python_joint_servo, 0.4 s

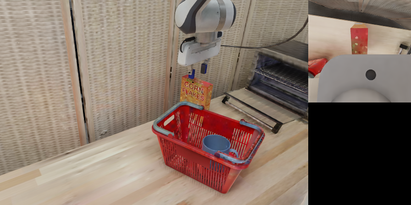R joints 6 19 -19 -118 8 136 18, 573 -123 193, -1 0 -100, 17 -99 0, 61. Camera -89 518 570, 72 -49 -49, -55 -84 2
arm.servo_j([0.104, 0.329, -0.325, -2.068, 0.146, 2.367, 0.319])
arm.gripper.move(0.061)

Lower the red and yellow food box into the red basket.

arm.servo_j([0.095, 0.362, -0.312, -2.071, 0.159, 2.401, 0.313])
arm.gripper.move(0.062)
